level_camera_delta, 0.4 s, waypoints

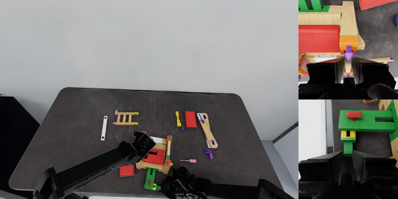R 70 870 177, -70 71 9, 15 1 99, 16. L -33 768 333, 7 86 51, -99 -1 15, 12. Camera 886, 1 75 66, 100 -2 0

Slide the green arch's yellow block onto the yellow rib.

R499498499500504499484 L500500500500500500488
